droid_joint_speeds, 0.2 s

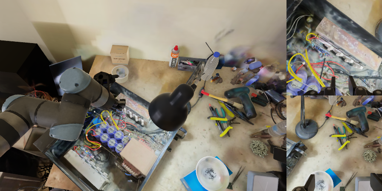R joints -71 -54 -111 -78 82 15, 373 -406 438, 48 1 -88, 2 -100 0, 88. L joints -96 -94 -108 -53 79 -14, 539 114 224, 23 -21 -95, 8 -97 24, 24. Camera 227 -43 865, 52 7 -85, 13 -99 0

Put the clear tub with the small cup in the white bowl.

[0.00, 0.00, 0.00, 0.00, 0.00, 0.00, 0.00, 0.24, -0.42, 0.52, -0.12, -0.03, 0.43, 0.73]
